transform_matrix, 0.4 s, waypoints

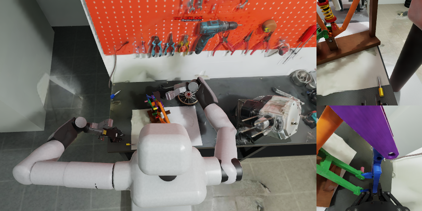R 530 27 97, 7 90 -43, 73 25 63, 9. L 272 229 46, -7 -78 -62, -100 9 1, 23. Camera -117 42 1152, 47 -3 -88, -5 -100 1
right matrix: -0.676 0.734 0.073 0.530 0.364 0.245 0.899 0.027 0.641 0.634 -0.432 0.097; gripper: 0.009
left matrix: -0.048 -0.996 -0.074 0.272 -0.619 0.088 -0.780 0.229 0.784 0.008 -0.621 0.046; gripper: 0.023

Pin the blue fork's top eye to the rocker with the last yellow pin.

right matrix: -0.676 0.733 0.073 0.530 0.363 0.245 0.899 0.027 0.641 0.634 -0.432 0.097; gripper: 0.000
left matrix: -0.073 -0.993 -0.091 0.244 -0.570 0.117 -0.813 0.247 0.818 -0.008 -0.575 0.038; gripper: 0.024
